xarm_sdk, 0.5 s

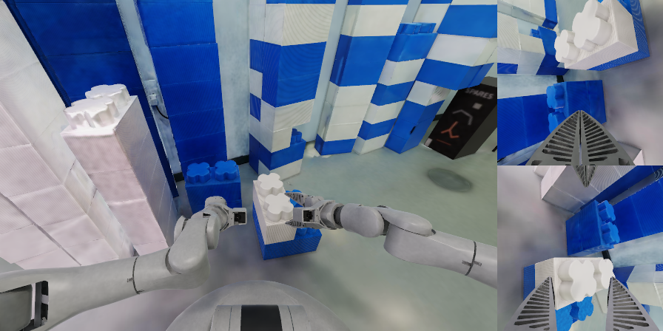R 543 -124 447, 64 42 -64, 71 0 71, 99. L 547 121 459, 76 -3 -64, -64 0 -76, 0. Base. Camera 45 26 1052, 78 0 -62, 0 -100 0
right.set_servo_cartesian([542.6, -124.2, 447.1, 132.2, -17.2, 108.3])
right.set_gripper_position(700)
left.set_servo_cartesian([546.7, 121.3, 459.3, -130.1, -1.2, -91.2])
left.set_gripper_position(0)
base.move(0.0, 0.0, 0.0)

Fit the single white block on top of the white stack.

right.set_servo_cartesian([542.9, -124.5, 447.1, 132.2, -17.2, 108.3])
right.set_gripper_position(706)
left.set_servo_cartesian([546.7, 121.3, 459.2, -130.2, -1.1, -91.2])
base.move(14.7, -20.7, 0.3)
